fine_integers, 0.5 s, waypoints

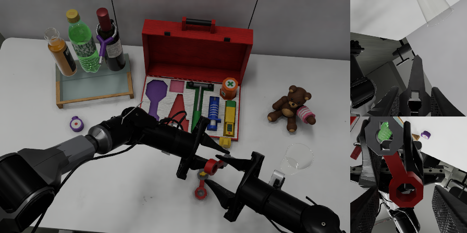R 219 -88 245, 52 76 -40, -81 30 -50, 52. L 262 -99 204, -11 -92 -38, 82 -30 49, 30. Camera 4 -22 954, 42 4 -91, 10 -99 0
21901,-8759,24526,-13872,14232,2558,5164,26198,-9877,20420,18301,8846,-7359,2963

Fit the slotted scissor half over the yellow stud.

22243,-8508,24238,-14046,14159,2450,5104,26199,-9878,20404,18304,8862,-7370,0
